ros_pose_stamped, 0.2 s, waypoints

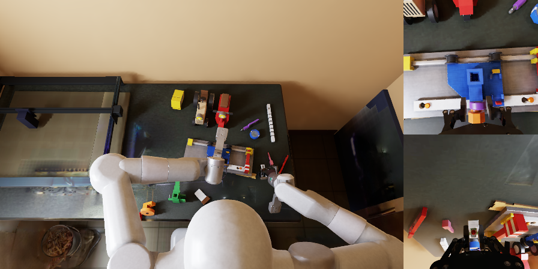R 386 -226 46, 50 6 -87, -11 99 0, 13. L 432 -14 81, 48 -9 -87, -17 -98 0, 31. Camera 36 52 1191, 42 0 -91, 0 -100 0
right_pose: {position: {x: 0.3859, y: -0.2265, z: 0.0464}, orientation: {x: -0.053, y: 0.965, z: 0.016, w: 0.258}}
right_gripper: {position: 0.0132}
left_pose: {position: {x: 0.4324, y: -0.0145, z: 0.0813}, orientation: {x: 0.964, y: -0.084, z: 0.251, w: 0.024}}
left_gripper: {position: 0.0313}

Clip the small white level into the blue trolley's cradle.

right_pose: {position: {x: 0.3868, y: -0.2266, z: 0.0483}, orientation: {x: -0.053, y: 0.964, z: 0.016, w: 0.260}}
right_gripper: {position: 0.0000}
left_pose: {position: {x: 0.4325, y: -0.0143, z: 0.0812}, orientation: {x: 0.964, y: -0.084, z: 0.251, w: 0.024}}
left_gripper: {position: 0.0315}
